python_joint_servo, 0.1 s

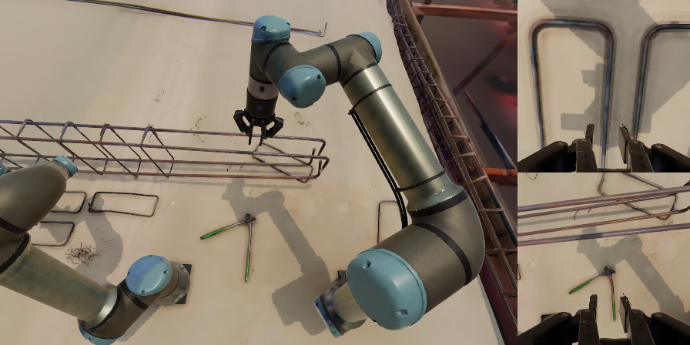R joints 119 -85 68 -70 -81 -144, 348 43 433, -12 10 -99, -12 -99 -8, 28. L joints 140 -66 109 -142 -84 -39, 261 916 50, 1 20 -98, -100 0 -2, 31. Camera -108 21 1030, 50 1 -86, 4 -100 1
right.servo_j([2.075, -1.484, 1.180, -1.214, -1.420, -2.511])
right.gripper.move(0.028)
left.servo_j([2.444, -1.159, 1.895, -2.484, -1.464, -0.681])
left.gripper.move(0.031)

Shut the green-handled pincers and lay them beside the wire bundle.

left.servo_j([2.426, -1.180, 1.914, -2.482, -1.466, -0.683])
left.gripper.move(0.030)
